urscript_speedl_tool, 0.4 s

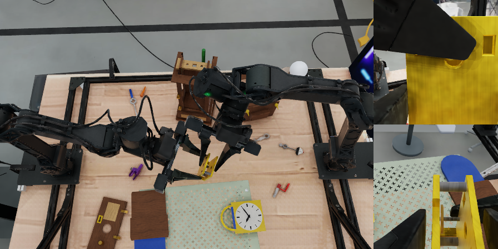R 29 678 202, -40 49 -78, -92 -24 32, 34. L 7 710 205, 94 11 -32, -33 1 -94, 52. Camera 1009, -3 91 41, 100 4 0

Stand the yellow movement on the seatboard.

speedl(in_tool([-0.001, -0.006, -0.131, -0.14, -0.10, 0.05]), a=5) # right
rq_move(147) # right
speedl(in_tool([0.000, 0.000, 0.000, 0.00, 0.00, 0.00]), a=5) # left
rq_move(221) # left
